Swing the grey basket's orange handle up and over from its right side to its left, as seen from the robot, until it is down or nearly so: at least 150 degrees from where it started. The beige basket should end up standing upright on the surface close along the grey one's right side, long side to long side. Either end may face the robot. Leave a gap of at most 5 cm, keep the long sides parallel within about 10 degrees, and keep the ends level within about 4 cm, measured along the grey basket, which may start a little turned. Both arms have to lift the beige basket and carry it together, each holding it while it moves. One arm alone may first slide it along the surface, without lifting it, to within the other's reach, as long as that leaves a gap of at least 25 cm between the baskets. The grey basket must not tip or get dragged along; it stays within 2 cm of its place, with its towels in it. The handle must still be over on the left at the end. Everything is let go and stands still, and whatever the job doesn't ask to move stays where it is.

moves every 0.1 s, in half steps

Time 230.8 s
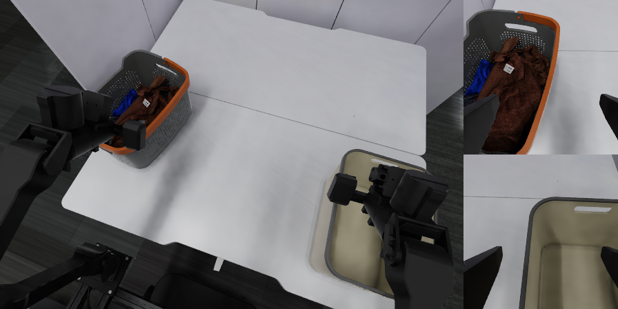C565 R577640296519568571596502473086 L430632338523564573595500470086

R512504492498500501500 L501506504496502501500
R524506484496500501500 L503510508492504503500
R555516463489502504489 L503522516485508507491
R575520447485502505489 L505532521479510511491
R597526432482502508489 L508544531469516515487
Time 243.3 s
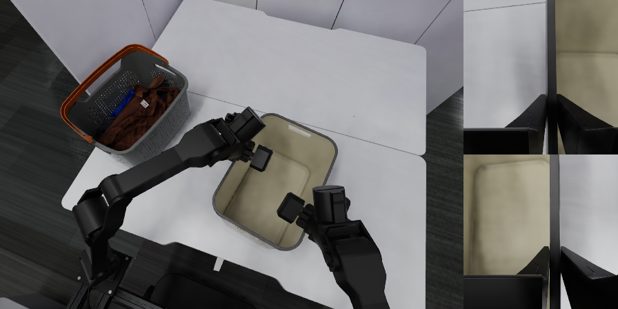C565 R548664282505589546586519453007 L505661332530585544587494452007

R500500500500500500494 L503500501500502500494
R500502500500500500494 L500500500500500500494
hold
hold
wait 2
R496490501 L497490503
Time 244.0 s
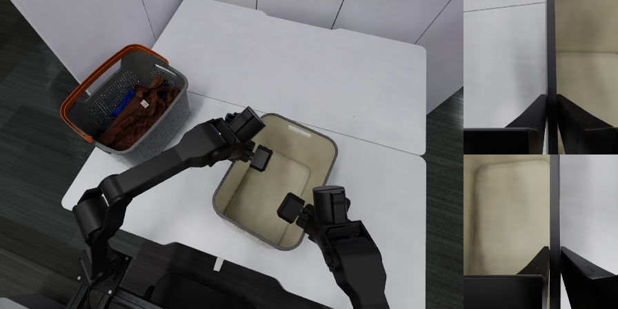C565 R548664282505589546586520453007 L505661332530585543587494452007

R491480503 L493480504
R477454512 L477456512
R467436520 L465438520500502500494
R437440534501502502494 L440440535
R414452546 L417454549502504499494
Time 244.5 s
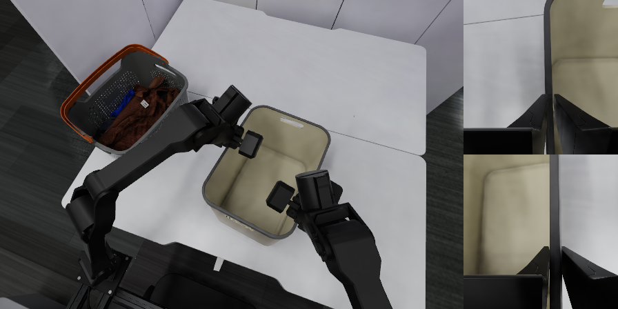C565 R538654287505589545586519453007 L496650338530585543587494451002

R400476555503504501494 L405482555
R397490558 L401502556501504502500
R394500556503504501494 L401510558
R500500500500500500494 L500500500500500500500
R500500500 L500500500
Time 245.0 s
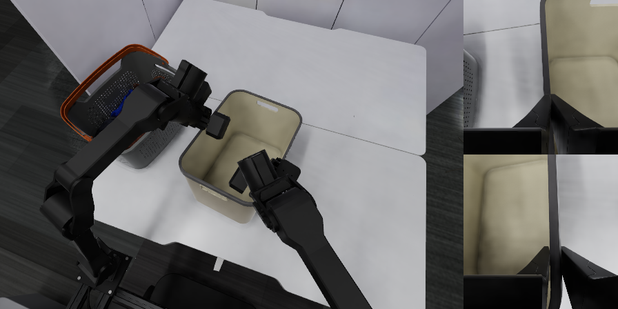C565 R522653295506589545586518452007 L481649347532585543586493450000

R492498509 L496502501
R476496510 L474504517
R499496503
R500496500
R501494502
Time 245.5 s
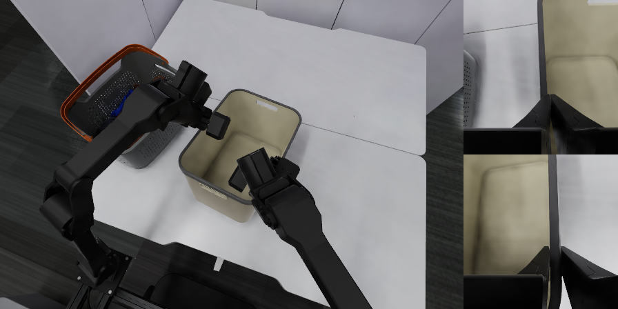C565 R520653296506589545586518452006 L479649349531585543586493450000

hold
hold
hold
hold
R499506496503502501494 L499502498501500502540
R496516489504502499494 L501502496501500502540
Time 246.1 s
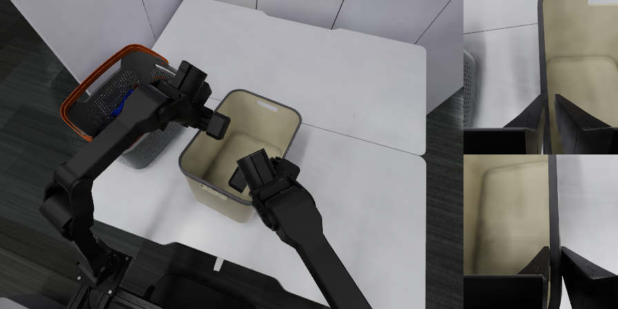C565 R520654296506589546585519452006 L479649349531585543586494450019

R495528479506502498494 L497506492500498500536
R495538472508500497494 L497510491498498501515
R495540472508500499494 L497510491499496503500
R494540475508500499494 L497508491
R496528482 L497508492
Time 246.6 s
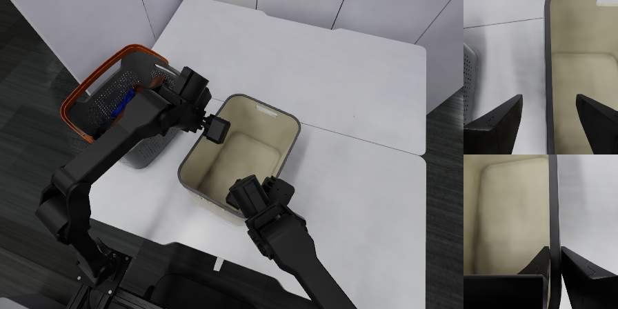C565 R518662290507585552586521453006 L478651346529585543587495452045

R498522488504500499494 L499506496500498500500
R500510494502500499539
R501506497499500498539
R502500499500502500531
R501502497497500499510
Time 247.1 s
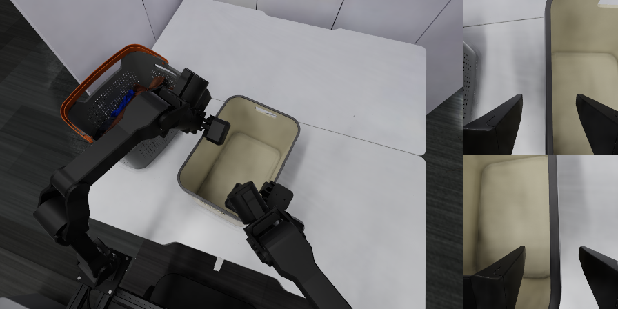C565 R518663289507584553586522453046 L478651346529585544588494452045

R501504497
hold
R502504499
hold
R505502509
R509502520496498501500
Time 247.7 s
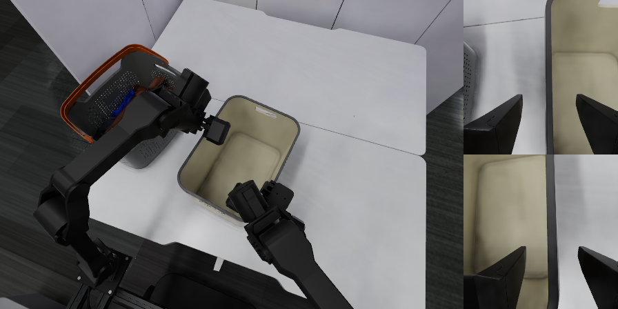C565 R519664290508585552586521453045 L478651346529585544588494452045

R520500540493496504490
R529500554491494503490
R523500545492496503500
R515498531494496502500
R506500513
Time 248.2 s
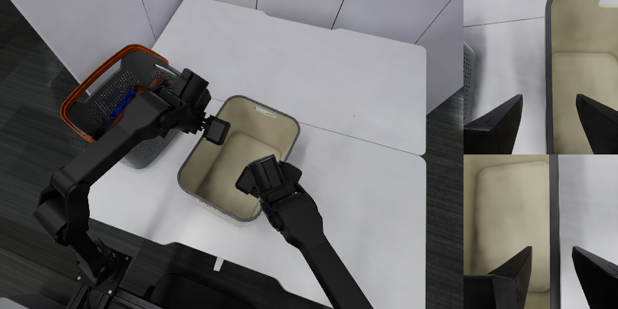C565 R524664299504588547586521454035 L478651346529585544588494452045

hold
hold
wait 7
R499502498500502500500 L503506503
L504512507
L510528516500500500493
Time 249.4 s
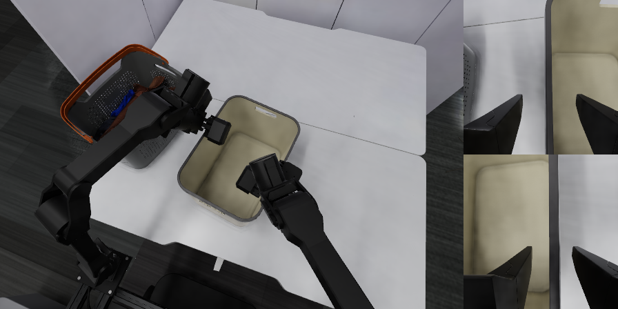C565 R524664299504588547586521454035 L479653347529585544588494452042

L514540523500500500493
L515544527
L517544526
L513532519500500500495
L508520512500500500495
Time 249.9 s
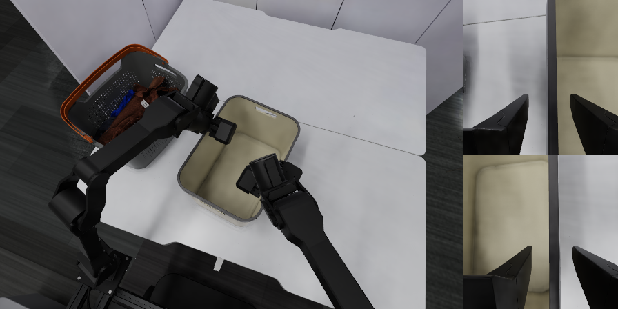C565 R524664299504588547586521454035 L482663352529585544588494453032

R500500500500502500465 L504508505500502500466
R500502500500502500465 L501502502500502500471
R500502500500500500480 L501498502500500500482
R500502500499500498494 L500498500502500499495
R500500500500500500494 L500500500500500500495
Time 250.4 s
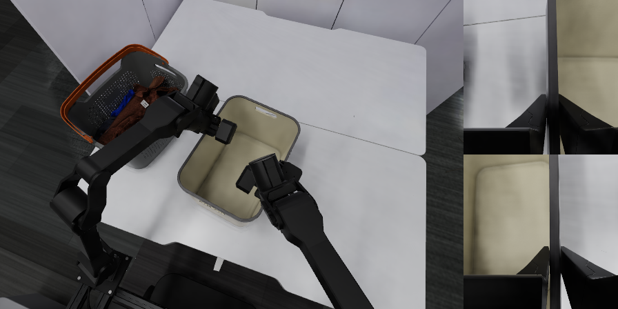C565 R524664299504588547586521454007 L482663353529585544588494452006

R500500500500500500494 L500500500500500500495
hold
hold
hold
hold
R498494501 L498494501
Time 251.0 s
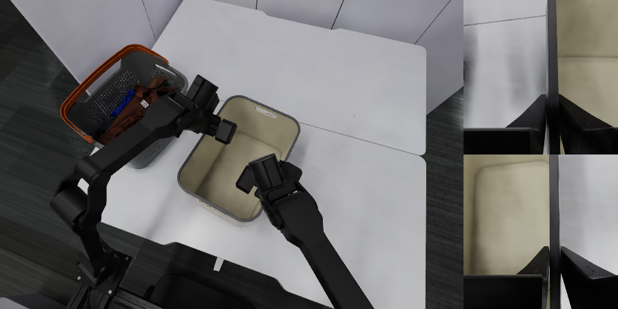C565 R524664299504588547586520454007 L483663353529585544588494452006

R496488499 L496486501
R492468503 L491470505
R487452506 L487454506
R467444513503502501494 L470446516502502499495
R448444520501504502494 L453446524
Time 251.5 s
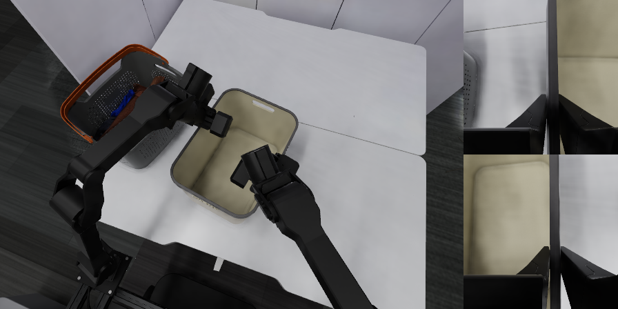C565 R519656301505589546586520453007 L478655355529585543587495452006

R429466528501506502494 L437468534502506499495
R420486531503506501494 L429490539502506499495
R416500532502506499494 L425506540500506500495
R415504535502506499494 L425508540500504500495
R424512532 L432518537501504502495
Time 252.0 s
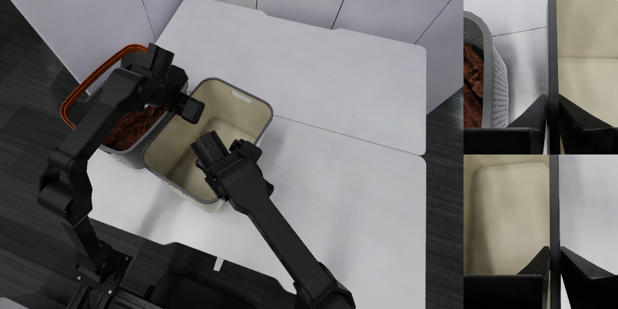C565 R499655308507589546584520449007 L460654364531585542585495448006

R434524529 L439528533
R453524524501502502494 L458532525
R468526517 L471530520
R486522509 L489526510
R495524504 L497524505
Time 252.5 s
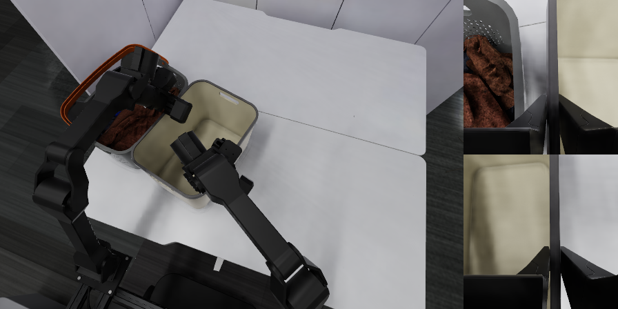C565 R490663313508589545583519448006 L452662369531586541584495447006

R499516503 L499516503
R500508500 L499510503
L498504501
hold
hold
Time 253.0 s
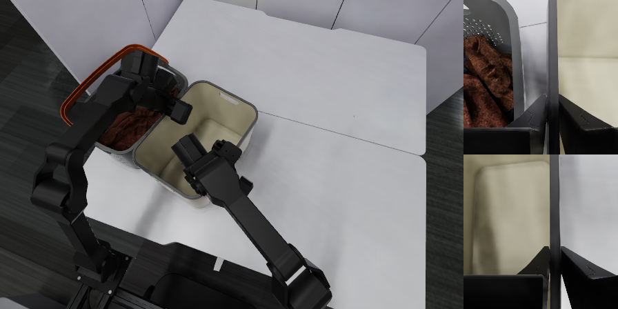C565 R490664313507588547583521448006 L452663369532585542584495447006

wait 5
R501502502500500500538 L501500502500500500539
R501498502500500500538 L500498500500500500539
R499490492500500500531 L496488495502500499532
R497480486502500499510 L495478491502502499511
R494460470 L487458481
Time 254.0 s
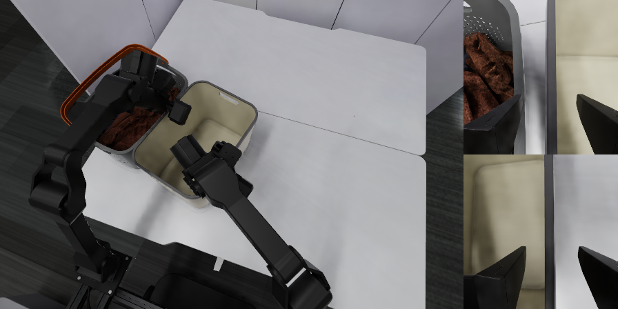C565 R490662311508588546583520448045 L451662367531585541585495447045

R492444458 L480442473
R492436452 L478434467
R492436452 L479434469
R495454466 L484452478
R497470478 L489466487
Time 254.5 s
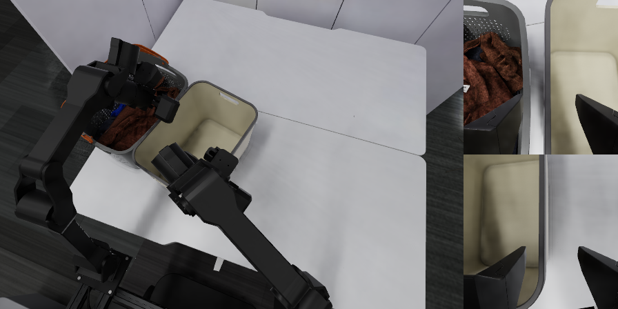C565 R488649300508588547583520448045 L446649361531585542585495447045

R500486494 L496484495
R502494499 L499490498
L502494499
L502496499
L502494499
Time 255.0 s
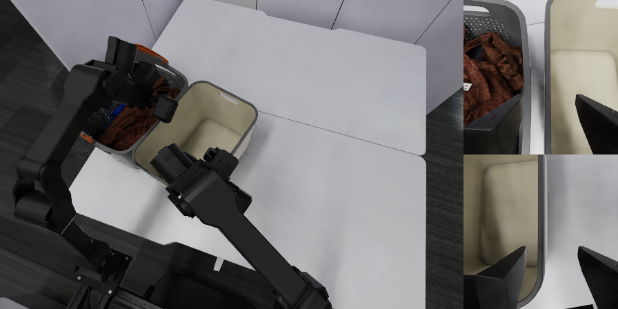C565 R488648300508588547583520448045 L446648360531585542585495447045

L500494500
L501496502
hold
hold
hold
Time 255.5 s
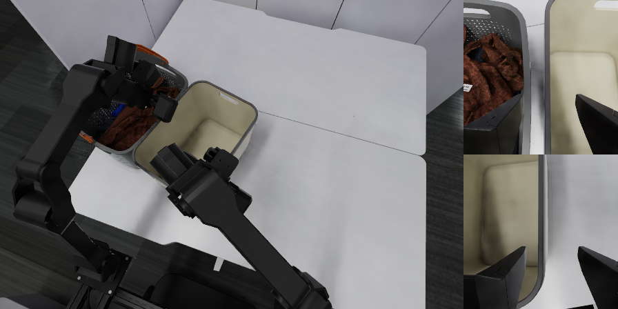C565 R488648300508588547583520448045 L446647360532585542585495447045

hold
hold
hold
hold
hold
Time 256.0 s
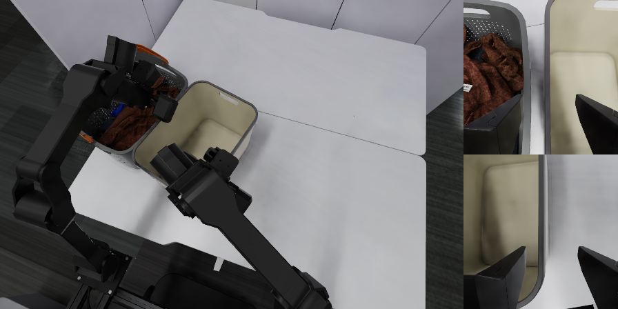C565 R488648300508588547583520448045 L446647360532585542585495447045

hold
hold
hold
hold
hold
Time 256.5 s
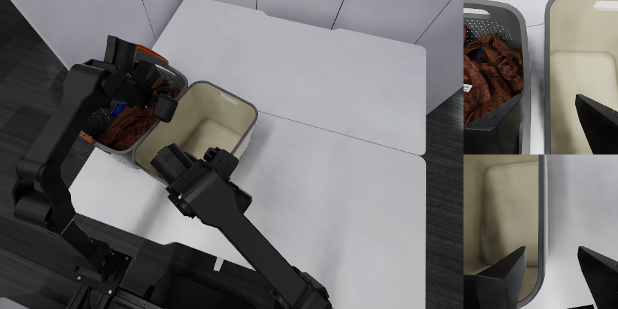C565 R488648300508588547583520448045 L446647361532585542584495447045

done
